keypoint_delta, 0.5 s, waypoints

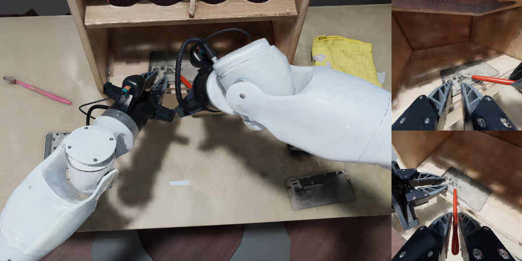R 16 623 269, -31 89 33, 80 5 60, 10. L -67 653 317, 37 44 81, 91 0 -42, 19. Camera 835, 1 96 30, 100 -2 0

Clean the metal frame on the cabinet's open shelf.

R530492496535510507521506493 L499499501497501501505501497
